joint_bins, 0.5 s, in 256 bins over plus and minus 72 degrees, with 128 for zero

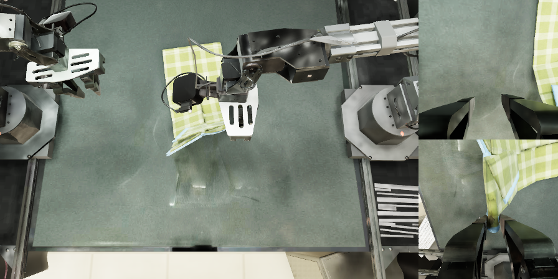R joints 7 7 -5 3 85 6, -64 -79 227, -8 2 -100, 100 0 -8, 12. L joints 5 -30 41 3 68 -92, 20 241 180, 2 -20 -98, 12 -97 20, 30. Camera -285 -24 862, 28 0 -96, 0 -100 0

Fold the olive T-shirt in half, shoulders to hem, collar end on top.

91 144 106 146 147 84 0 128 128 128 128 128 128 149
